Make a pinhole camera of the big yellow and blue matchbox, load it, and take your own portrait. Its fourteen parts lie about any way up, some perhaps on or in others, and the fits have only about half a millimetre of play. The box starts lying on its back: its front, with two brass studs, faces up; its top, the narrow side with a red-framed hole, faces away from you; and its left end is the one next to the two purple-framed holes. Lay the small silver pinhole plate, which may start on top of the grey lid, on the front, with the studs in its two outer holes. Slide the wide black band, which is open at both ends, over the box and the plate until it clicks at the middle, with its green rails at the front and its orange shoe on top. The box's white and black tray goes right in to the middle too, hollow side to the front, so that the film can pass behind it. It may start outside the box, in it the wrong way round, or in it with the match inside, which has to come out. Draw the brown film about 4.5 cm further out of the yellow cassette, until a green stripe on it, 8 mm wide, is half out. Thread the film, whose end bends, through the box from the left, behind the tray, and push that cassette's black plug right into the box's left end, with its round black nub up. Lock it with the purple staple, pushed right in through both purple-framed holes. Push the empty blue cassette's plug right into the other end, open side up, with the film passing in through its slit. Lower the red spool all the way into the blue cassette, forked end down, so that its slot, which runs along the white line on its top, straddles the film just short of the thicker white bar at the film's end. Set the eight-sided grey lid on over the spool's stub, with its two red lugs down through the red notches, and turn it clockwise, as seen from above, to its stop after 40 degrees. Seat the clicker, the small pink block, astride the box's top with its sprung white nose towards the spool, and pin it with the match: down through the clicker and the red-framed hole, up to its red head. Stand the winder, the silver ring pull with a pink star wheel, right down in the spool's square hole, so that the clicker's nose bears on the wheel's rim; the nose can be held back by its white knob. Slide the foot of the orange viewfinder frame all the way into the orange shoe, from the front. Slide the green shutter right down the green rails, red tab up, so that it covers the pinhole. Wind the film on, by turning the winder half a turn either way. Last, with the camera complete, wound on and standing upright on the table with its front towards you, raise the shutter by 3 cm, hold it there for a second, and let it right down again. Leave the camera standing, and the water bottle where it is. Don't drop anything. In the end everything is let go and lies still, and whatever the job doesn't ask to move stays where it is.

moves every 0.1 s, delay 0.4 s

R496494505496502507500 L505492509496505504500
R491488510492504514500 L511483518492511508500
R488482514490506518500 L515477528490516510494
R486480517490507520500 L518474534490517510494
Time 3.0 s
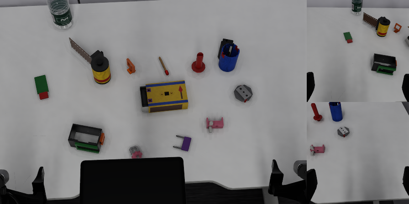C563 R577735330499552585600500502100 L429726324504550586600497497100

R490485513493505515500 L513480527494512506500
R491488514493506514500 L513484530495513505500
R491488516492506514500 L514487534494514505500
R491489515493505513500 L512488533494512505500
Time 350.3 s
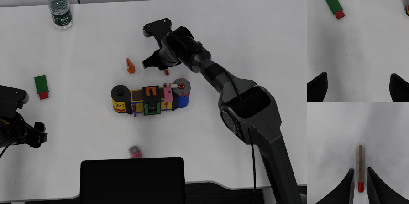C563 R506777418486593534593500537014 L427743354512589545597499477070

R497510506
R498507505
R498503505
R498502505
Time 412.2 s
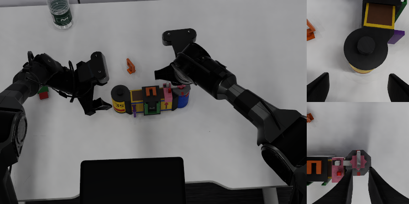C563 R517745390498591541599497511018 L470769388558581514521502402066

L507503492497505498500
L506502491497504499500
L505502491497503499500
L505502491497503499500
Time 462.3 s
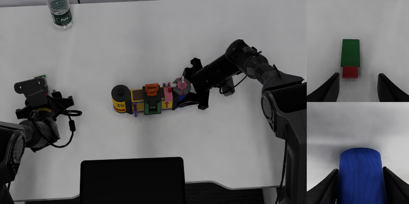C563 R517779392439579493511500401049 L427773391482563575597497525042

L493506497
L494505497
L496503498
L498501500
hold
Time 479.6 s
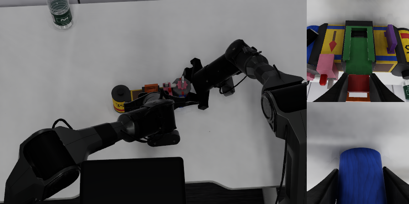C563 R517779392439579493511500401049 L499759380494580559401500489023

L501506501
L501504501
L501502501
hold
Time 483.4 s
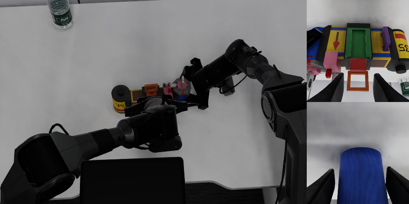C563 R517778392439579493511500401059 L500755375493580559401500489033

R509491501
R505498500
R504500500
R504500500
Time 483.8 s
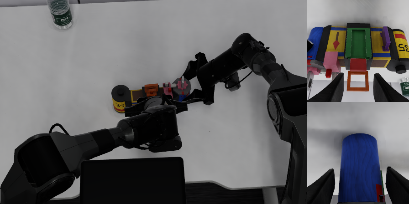C563 R521770393438579493511500401059 L500755375493580559401500489033

R504500500
R503500500
R502500500
hold
hold
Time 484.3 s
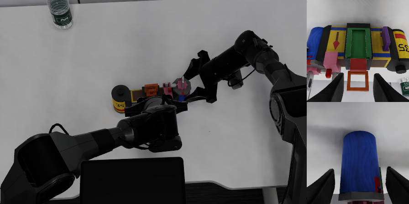C563 R521770393439579493511500401059 L500755375493580559401500489033

hold
R500485501505499500500 L495499498499495496500
R499470502509497499500 L489499497499490493500
R498466502511497499500 L487500496499488492500
R496468498513492497492 L484501496499485491500
R494470496515488495492 L481501495498483489500
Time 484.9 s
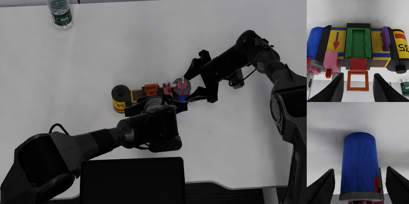C563 R522769393439579494511501401059 L500754375493580559401500489033

R493471494517485492492 L479501494498480487505
R493472493518483491500 L478501494498479487505
R494473493518482491494 L478501494498479487500
R495475494517482490500 L478501494498479487500
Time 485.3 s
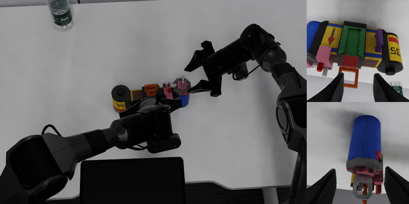C563 R522757394441581502516514402052 L495753373492581558404510474033

R495480494516482489494 L478500494498479486500
R495485495515481488495 L479500494498480486500
R495488496515481488493 L480500494498480486506
R496489497515481487495 L480501494498480486506
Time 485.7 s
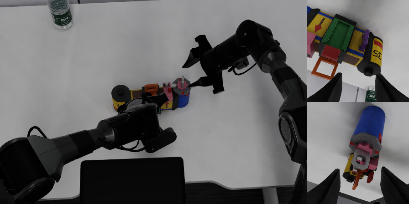C563 R521748391447585508535530411044 L488752371490583555415522453037

R496489498515481487493 L480501494498479486505
R496489499515481487495 L481501494498479486500
R496489500514481487493 L481501494498479486500
R496489501514481486495 L481501494498479486500
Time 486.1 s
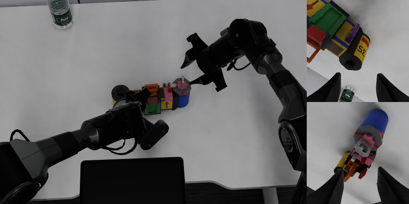C563 R521744390456589512555537425037 L480751369490585552432532435042

R496489502514481486493 L480501494498480485500
R496490503514481485495 L480500494499480485500
R495495504512481485495 L481500494499479486506
R494500506511481484500 L482500494498479486506
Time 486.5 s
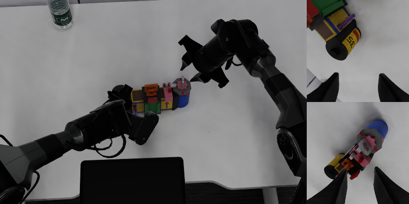C563 R520740389466592518573538443028 L474750367491587549454540421044

R494506508510481483500 L481500494498479486505
R493512509508481482500 L481501494498480486500
R493526508502485484500 L483501495499481486500
R493537507497489486500 L484501495499482487500
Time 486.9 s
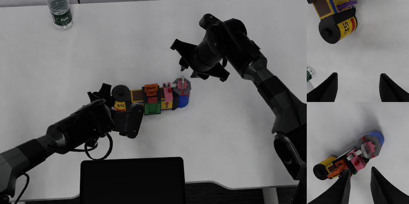C563 R520738390477594525588531463022 L467749365492588547479545413049

R494538506495492490500 L488501496499485489500
R495525503497495494500 L487500496499484489500
R495511502500496497500 L485500496499483488500
R495503502501497499500 L482500495498480486506
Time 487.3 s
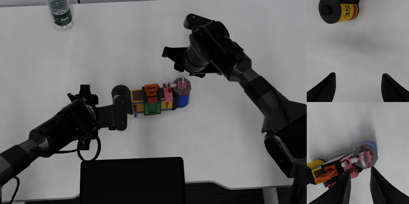C563 R519743391488596527596519478022 L461748364495589545501545411051

R495502502501497499500 L482500495498480486506
R495502502 L482499495498479485505
R495502501 L482499495499479485500
R496503501 L482499496499479486500
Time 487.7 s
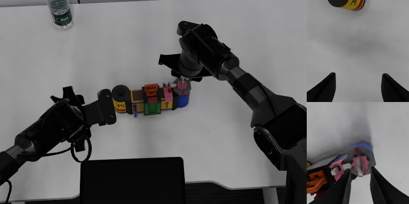C563 R519750392493597522597511480022 L454747362497590544526543414054

R497502501 L482500496499480486500
R498501501 L482499496499480486505
R499500501 L483499496499479486505
L483499496499479485500
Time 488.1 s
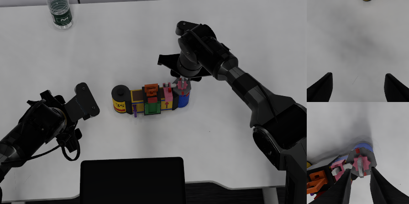C563 R518750392494597522598510482022 L447746360501591542551536422058

L482499496499479485500
L482499496499480486500
L482498496499480486500
L483499496499482487506
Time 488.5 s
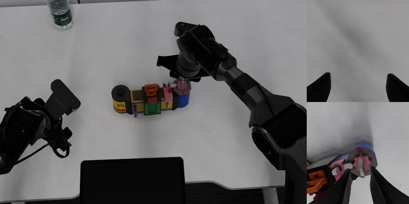C563 R518751392494597522598510483022 L441745358503591542570528434063

L485500496499484489506
L488501495498487491500
L493502496498492494500
L494503496498493495500
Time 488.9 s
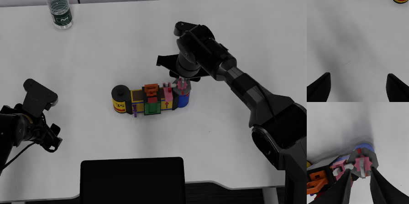C563 R518751392494597523598511483022 L434743357508589544589514456065

L494503497498493495500
L493502496498492494500
L493502496498492494500
L494502496498492494500
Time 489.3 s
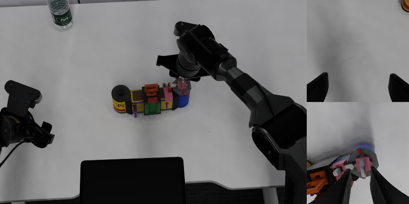C563 R518751392493597523598511483022 L431743356509589545594507466068

L496503497498495496500
L499503498499497497500
L500503498
L501504498
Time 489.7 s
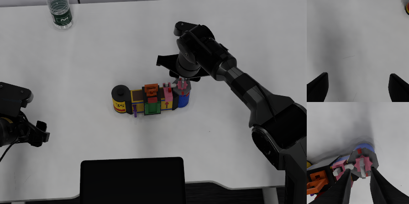C563 R518751392494597523598511483022 L428742355510589545597501475068

L501503499
L501503499
L501502500
L500502500
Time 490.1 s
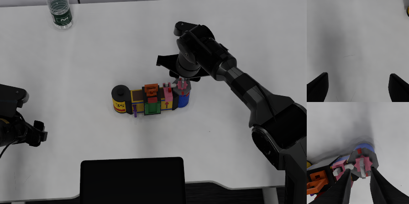C563 R518751392494597523598511483022 L427742355511588545597500477068

hold
hold
hold
hold
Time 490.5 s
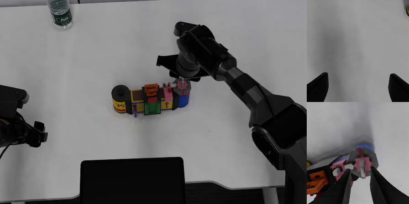C563 R518751392494597523598510483022 L427743354511589545597499477068

R499504501
R499509501
R499510501
R499511501
R499512502
R499512502
R499512501
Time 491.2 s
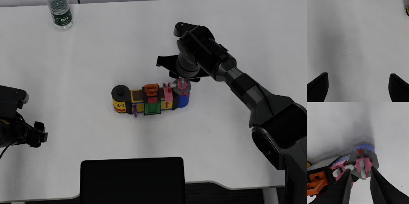C563 R517752392493597523598511483022 L427743354512589545597499478068

R500509501500501500488
R500506500500501500488
R500504500500501500494
R500503500
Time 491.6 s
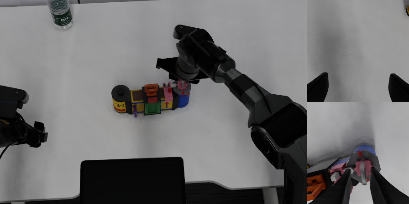C563 R517755393493597523598511484022 L427743354512589545597499478068

R500502500
hold
R500502500498508502500
R500502500498515505500
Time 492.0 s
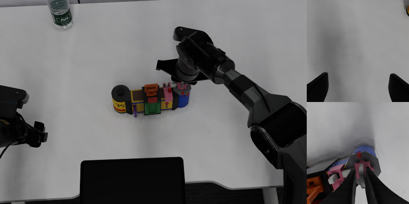C563 R517756393493597524598511484011 L427743354512589545597499478068

R499501500497520506500
R499500500497522507500
R498500499497523508500
R498500499497523509500
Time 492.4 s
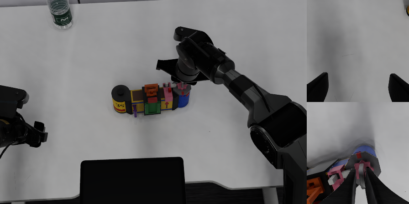C563 R517756393494597524597512478011 L427743354512589545597499478068

R499500500497524509500
R499500500496524509500
R500499500496524509500
R500499500497524509500
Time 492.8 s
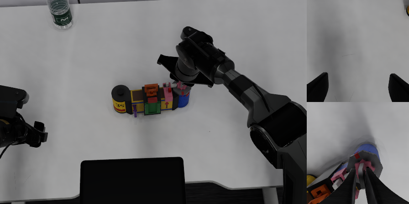C563 R517757393493597523588517456011 L427743354512589545597499478068

R499499500497524509500
R499499500497524509500
R499499500496524509500
R499499500496524509500
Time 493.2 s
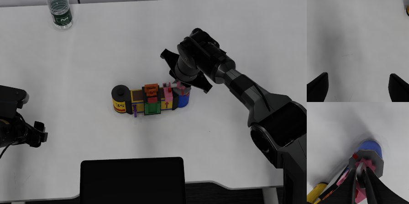C563 R517757393493597523575520437011 L427743354512589545597499478068

R499499500496524509500
R499499500496524509500
R499499500496525509500
R499499500496525509500
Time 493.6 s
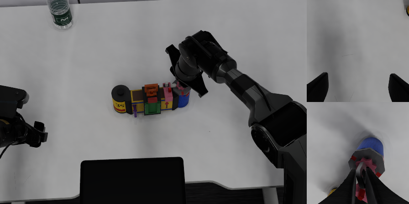C563 R517757393492597522553523418011 L427743354512589545597499478068

R499499500496524509500
R499499499496524509500
R499499499497517507500
R499499499498510504500
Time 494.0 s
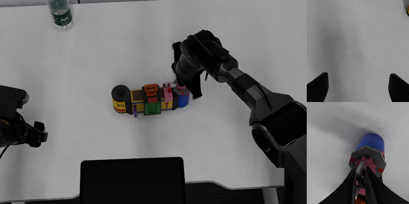C563 R517757393490597521529523407011 L427743354512589545597499478068

R499498499499505503500
R499498499499502502500
R499499499499502502500
R499498500
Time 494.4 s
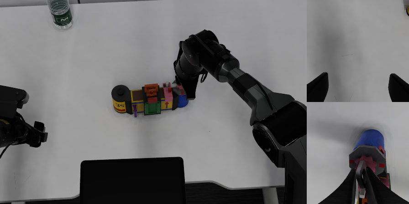C563 R517757393490597521509522403011 L427743354512589545597499478068

hold
hold
R500499500500500501511
R500499500500500501511
R500499500500500500506
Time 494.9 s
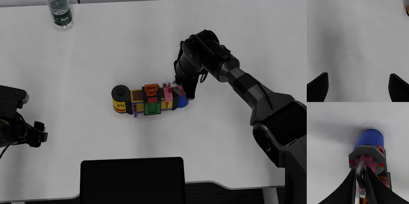C563 R517757393489597520508521403011 L427743354512589545597499478068

hold
R502499501
hold
R502488499
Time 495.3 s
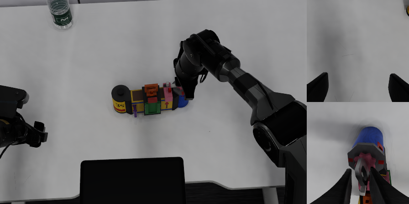C563 R517757393488597520506521402020 L427743354512589545597499478068

R503476497
R502478497
R503487497
R503497498
R502500498
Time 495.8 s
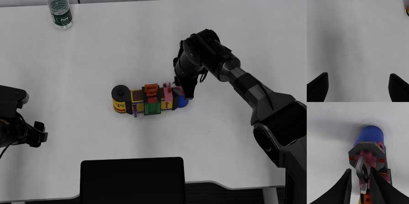C563 R517754393487597521506522403020 L427743354512589545597499478068

R502500499
R502501499
R502501499
hold
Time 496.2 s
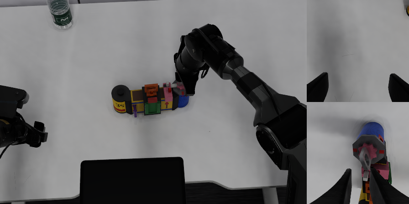C563 R517751393486597521506522403020 L427743354512589545597499478068

hold
hold
hold
hold
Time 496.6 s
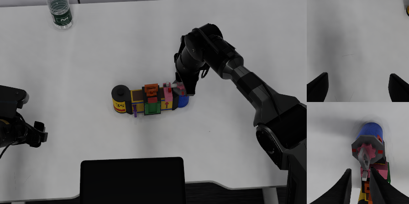C563 R517750392487597520506521402020 L427743354512589545597499478068

hold
R500501500501492499500
R499500501502484498500
R499500501503478496500
R499500501503476496500
R498501500503476496500
R498501500503475496500
